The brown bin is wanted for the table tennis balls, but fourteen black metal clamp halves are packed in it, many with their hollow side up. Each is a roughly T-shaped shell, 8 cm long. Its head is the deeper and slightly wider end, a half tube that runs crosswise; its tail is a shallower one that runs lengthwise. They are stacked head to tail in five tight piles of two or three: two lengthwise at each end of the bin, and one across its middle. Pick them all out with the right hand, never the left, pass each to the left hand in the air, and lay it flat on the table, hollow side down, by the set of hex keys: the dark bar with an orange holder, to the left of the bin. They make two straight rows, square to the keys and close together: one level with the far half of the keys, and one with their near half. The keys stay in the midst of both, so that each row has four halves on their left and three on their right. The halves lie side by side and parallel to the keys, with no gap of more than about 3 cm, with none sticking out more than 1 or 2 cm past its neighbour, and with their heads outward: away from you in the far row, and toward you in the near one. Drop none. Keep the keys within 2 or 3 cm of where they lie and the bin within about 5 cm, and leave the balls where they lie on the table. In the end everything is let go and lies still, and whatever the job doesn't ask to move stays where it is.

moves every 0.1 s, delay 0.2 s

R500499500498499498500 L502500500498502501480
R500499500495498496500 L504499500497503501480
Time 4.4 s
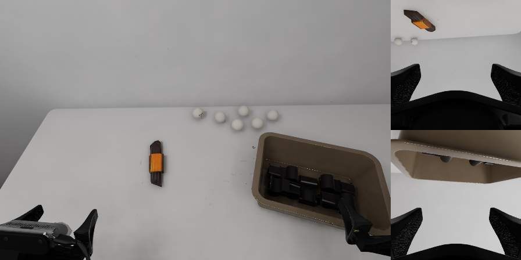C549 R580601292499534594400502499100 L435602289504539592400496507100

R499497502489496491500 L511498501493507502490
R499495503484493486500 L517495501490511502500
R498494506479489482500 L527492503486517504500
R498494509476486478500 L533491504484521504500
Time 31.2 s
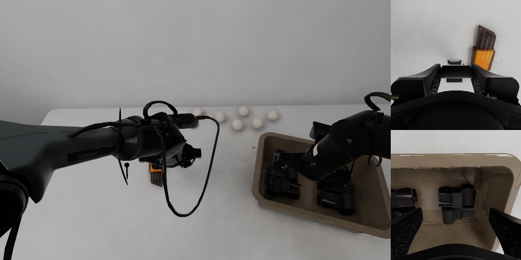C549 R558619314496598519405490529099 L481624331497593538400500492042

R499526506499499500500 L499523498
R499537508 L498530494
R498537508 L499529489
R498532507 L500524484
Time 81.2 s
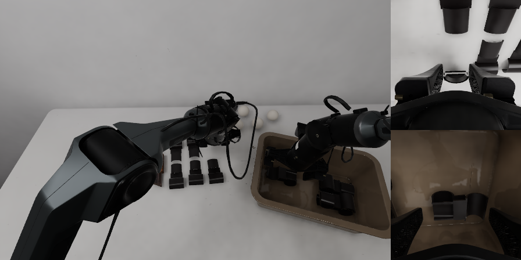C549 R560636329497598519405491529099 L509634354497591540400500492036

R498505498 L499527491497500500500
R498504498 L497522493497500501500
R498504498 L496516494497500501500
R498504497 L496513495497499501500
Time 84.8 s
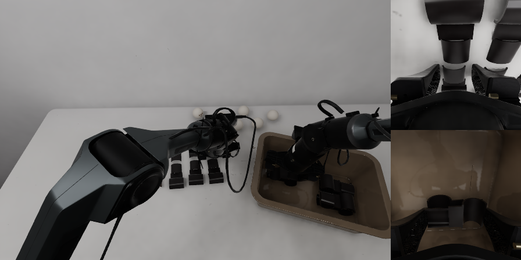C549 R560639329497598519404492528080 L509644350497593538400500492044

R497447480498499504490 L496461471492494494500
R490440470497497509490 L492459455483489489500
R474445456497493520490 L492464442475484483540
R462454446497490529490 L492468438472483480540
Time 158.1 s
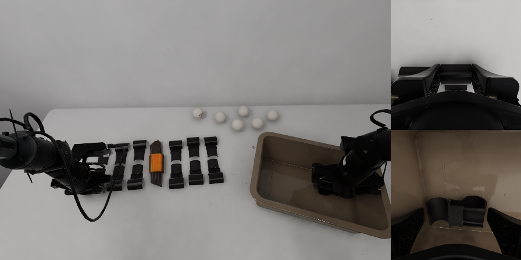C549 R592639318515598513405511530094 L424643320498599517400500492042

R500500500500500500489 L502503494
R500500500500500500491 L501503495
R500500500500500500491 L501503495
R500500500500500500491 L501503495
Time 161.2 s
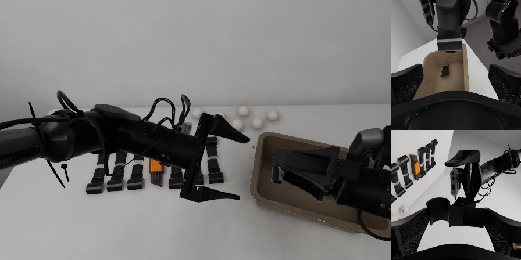C549 R530572295415521548463411474080 L518579298594531487475537410093

R497490497503498503490 L529487498502499495500
R497490496503498503490 L525491500503499497500
R497491497503499502490 L515489502503499497500
R498494499 L508487504504499497500
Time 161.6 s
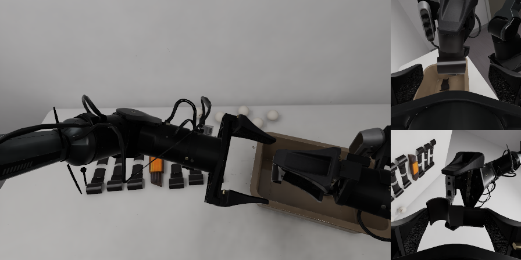C549 R530572295415520548464411473080 L527576295596525484476535410093

R499496500 L504486504504499496500
R500498501 L503485504504499496500
L502485503504499497500
L502486503503499497500
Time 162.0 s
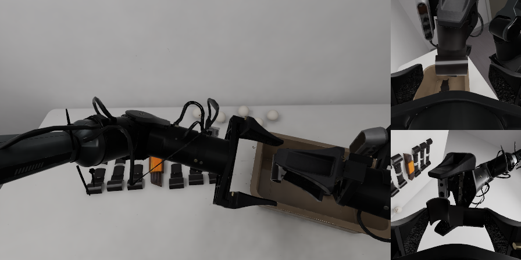C549 R530570294414518548466410471080 L530577294595526485476535409093

L502487502503500497500
L501489501502500498500
L500492500
L499495499
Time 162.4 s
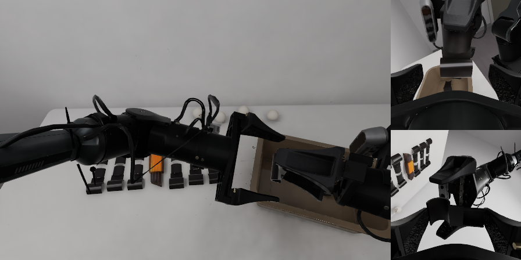C549 R529569294414517548466411471080 L531575296596524486477537410093

L499498499
hold
hold
hold
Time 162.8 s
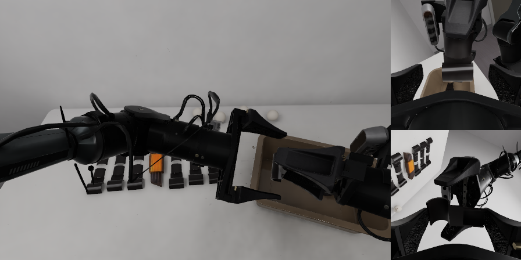C549 R530569295414518548466411471080 L531573296596523486478539410093

L500500500500500500460
L500501500500500500460
L500501500500500500460
L500500500500500500476
L500500500500500500489
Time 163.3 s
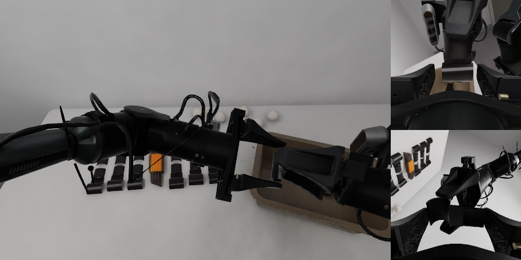C549 R530569295414518548465411471080 L531573296596523486478538410052

L500500500500500500493
L500500500500500500493
L500500500500500500493
R500501499500499500520
R500501499500499500520
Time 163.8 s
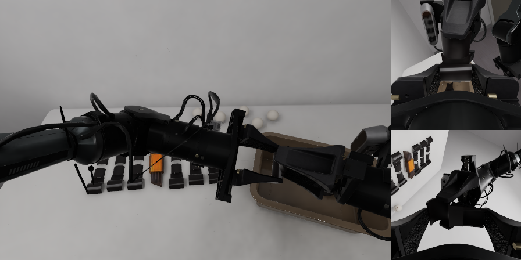C549 R530569295414517549465411471080 L531573295596523486478538410042

R500501499500499500512
hold
hold
hold
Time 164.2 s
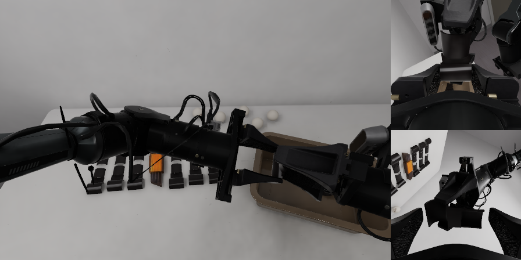C549 R529569294414517547466411470098 L531573295596523486478538410042

R503501500 L493502504
R506500499500501500500 L487503508
R512502497499502499500 L478517519506499505490
R518505495497502497500 L471531529512498510490
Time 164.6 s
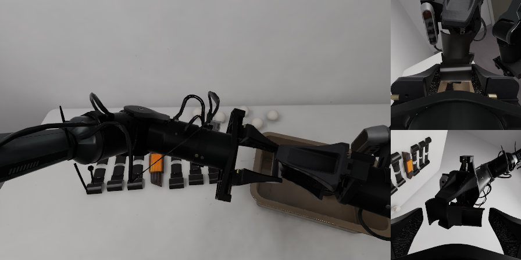C549 R530569295414517548466411470098 L530573296596523486478538410042

R517523496487500491500 L464546539518497517504
R514540498479499486500 L460557545521497521500
R515549500475499481500 L455559549522497524490
R520553504473501479500 L451557550523498524490
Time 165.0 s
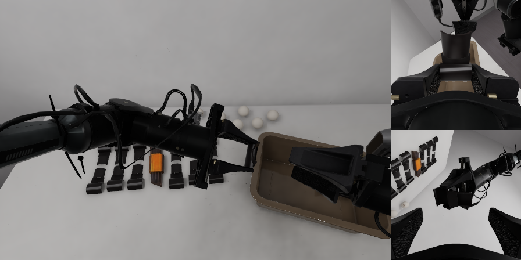C549 R535572294416524549460412475098 L521582306593535493476548416042

R527553506474503477500 L447553548522500524504
R532553507476504475500 L443552546522501525500
R537551507478505474500 L439549544521503526490
R541549508480506473500 L436547542520504526490
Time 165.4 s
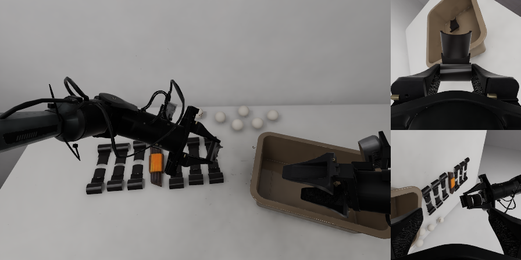C549 R540586294423551538443418497098 L507597319583555505465558427042

R547545511482507471500 L432543540518505526504
R551542513484507470500 L429541538517506526500
R557538518488507468500 L426538535517507527490
R560534522491506467500 L424536533516508527490
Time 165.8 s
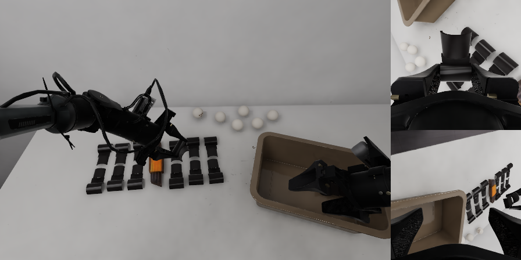C549 R552602295443579524423439517098 L487611333566574517446561442042

R561529528495506466500 L422533530515509528504
R562525533498505466500 L420531528514510528500
R554518536501504470500 L418528524512511529490
R546512536503502475500 L416526522511512529490
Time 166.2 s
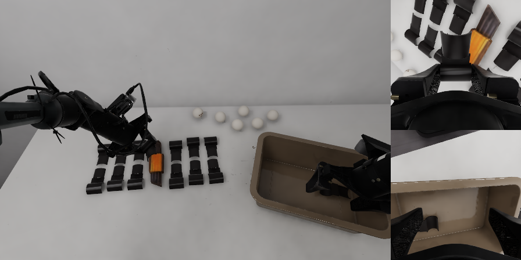C549 R573615301480597512407478529098 L460623344542587527424550459042

R532507530504501482500 L415523519510513529504
R521504523504500488500 L414521517509514529500
R510502515504500494500 L419517514507514528490
R504501510503500497500 L424515511506514526490
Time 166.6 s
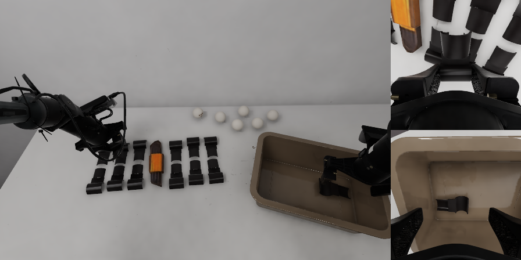C549 R588619310507599511405503531098 L434631351519592533408528475042

R501500508503500499500 L443510508504512520504
R500500507 L459508506503509515500
R499500507 L478505505502505509490
R499500507503500499500 L488503504501503505490
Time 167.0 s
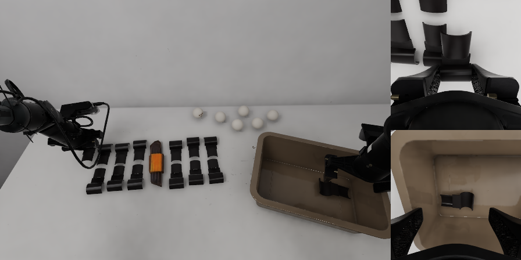C549 R589620311510599512405506530098 L412635353501593537401506489042

R500500506 L494502503501502503504
R500500504 L495502503
L495502502501501502490
L495502503
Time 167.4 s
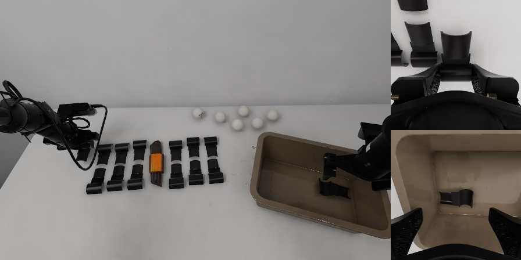C549 R589620313511598514405506530098 L409635354498593538400502492042

L496502502501500501504
L497501502
L498500501500500501490
hold
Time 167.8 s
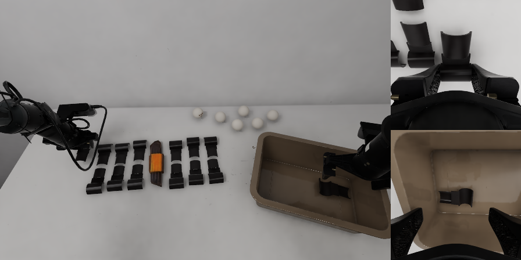C549 R589620313511598515405506531098 L408636354498592538400501492042

L500500500500500500504
hold
L501500500500499499490
hold
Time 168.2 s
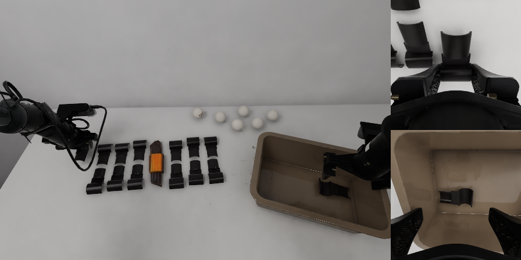C549 R589620313511598515405506531098 L408636354497592538400499494042

R500500500500503501464 L501503500500500499507
R501500500500506501464 L501505500
R502500501500516502479 L501509501
R502500500500524504500 L500511500
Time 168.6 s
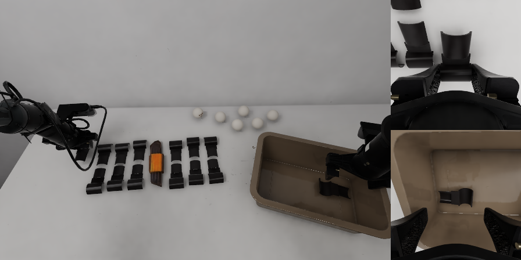C549 R589620313511598515405506532075 L408636354497592538400500493042

R503500499500532505500 L500514500
R504500498500536505500 L500516499
R504501497500538505500 L500514498
R505501497500540505500 L501511497
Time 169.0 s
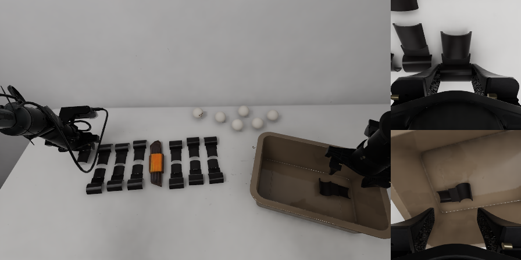C549 R589620315511598515414502550063 L408639355498592539400500493042

R506501497499540505500 L501509497
R506500497499541505500 L501508497
R505500496499541504500 L501506496
R504500496499541504500 L501504496
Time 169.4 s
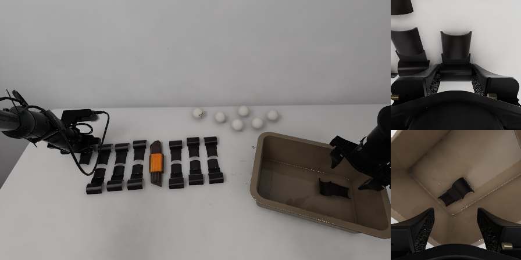C549 R591620316512599512447497584063 L408643355497592539400500493042

R504501496499541504500 L501503496
R505501495499541504500 L501503496
R506511496499540503500 L501503496
R506520497499539503500 L501503496
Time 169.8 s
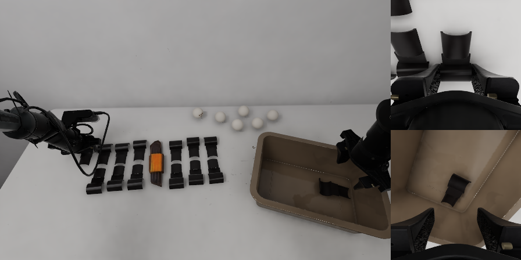C549 R592619317513599508488494599063 L408643355497592539400500493042

R507539497499526502500 L501503496
R508553498500514501500 L501503496
R507550497500505501500 L501503496
R506539496 L501502497
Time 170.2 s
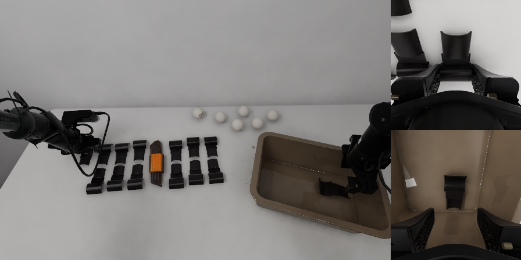C549 R594628317512599502526494596063 L408643355497592540400500493042

R505525496 L501502497
R504518495 L501502497
R503511494 L501502497
R502506493 L501502497
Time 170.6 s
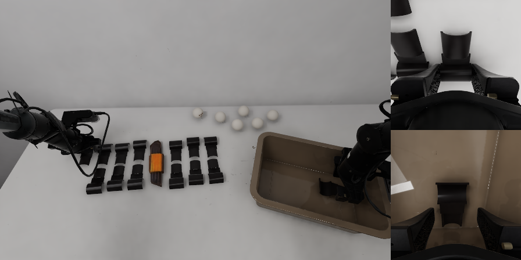C549 R595640318512599504527493596063 L408643355497592540400500493042

R502503493 L501502497
R502502493 L501502497
R502502492 L501502498
R502502493 L501502498
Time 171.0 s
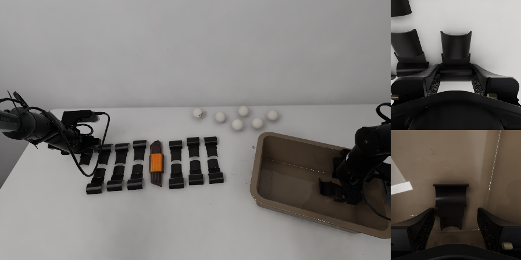C549 R595642318512599504527493596063 L408643355497592540400500493042

R501501496 L501501498
R500500498
hold
hold
